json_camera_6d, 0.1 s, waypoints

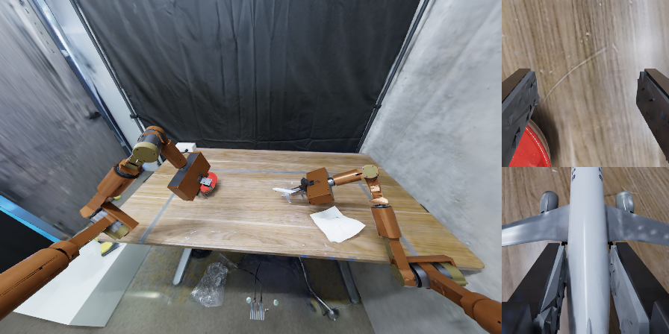R 200 114 644, -76 35 55, 28 -60 75, 16. L -179 100 572, 27 66 71, -21 75 -62, 39. Base. Camera 579, 0 -79 -62
{"right": {"position": [0.200, 0.114, 0.644], "rotation": [-0.594, -0.722, -0.355, 0.275, -0.597, 0.754], "gripper": 0.016}, "left": {"position": [-0.179, 0.100, 0.572], "rotation": [0.941, -0.018, -0.337, -0.209, 0.754, -0.622], "gripper": 0.039}, "base": [0.000, 0.000, 0.000]}

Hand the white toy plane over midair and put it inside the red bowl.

{"right": {"position": [0.063, 0.162, 0.564], "rotation": [-0.605, -0.712, -0.357, 0.257, -0.599, 0.758], "gripper": 0.000}, "left": {"position": [-0.078, 0.110, 0.521], "rotation": [0.940, 0.062, -0.337, -0.306, 0.590, -0.747], "gripper": 0.040}, "base": [0.000, 0.000, 0.000]}
